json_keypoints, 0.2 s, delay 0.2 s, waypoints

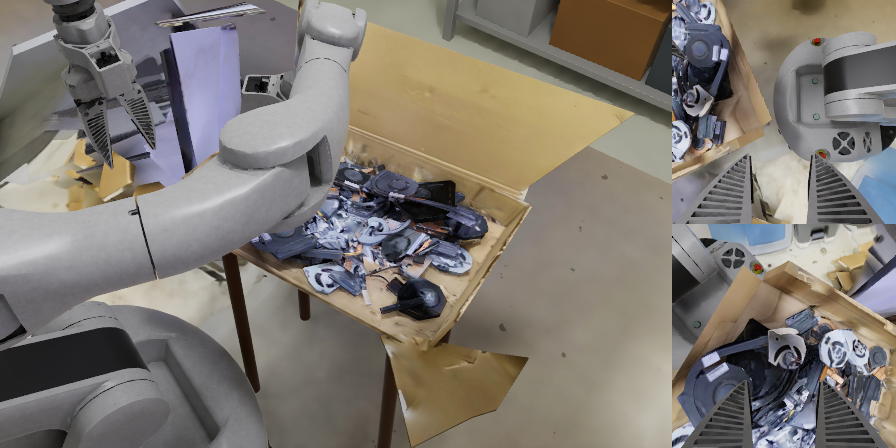R 499 45 134, -15 19 -97, 66 75 4, 75. L 300 184 202, 0 -21 -98, -100 1 0, 63. Camera 89 -711 1124, 34 50 -79, 83 -56 0
{"right": {"points": [517.1, 22.9, 250.2, 467.5, 9.9, 131.7, 530.8, 81.0, 135.7]}, "left": {"points": [299.5, 209.1, 319.3, 258.1, 184.2, 201.8, 341.5, 183.5, 202.2]}}

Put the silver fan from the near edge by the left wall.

{"right": {"points": [513.1, -0.5, 265.3, 471.5, -26.6, 145.6, 519.3, 57.6, 149.8]}, "left": {"points": [299.5, 209.0, 318.4, 257.6, 184.1, 201.0, 341.9, 183.5, 201.2]}}
